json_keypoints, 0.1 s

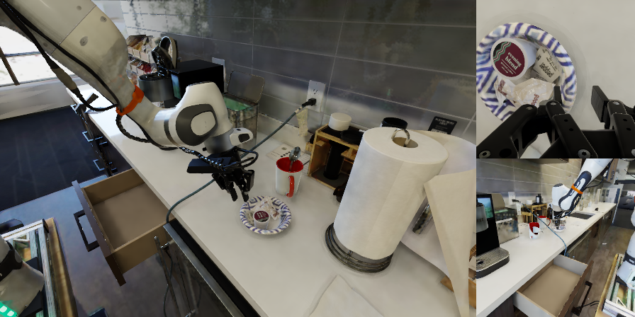R 579 -175 263, 11 -31 -95, -37 87 -32, 38. Camera 244 -578 749, 53 65 -55, 77 -63 0
{"arm": {"points": [565.3, -138.3, 376.6, 589.2, -200.1, 272.5, 567.8, -149.6, 253.7]}}

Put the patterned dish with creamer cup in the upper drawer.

{"arm": {"points": [573.2, -147.1, 351.6, 599.4, -210.2, 248.8, 579.0, -160.0, 229.0]}}
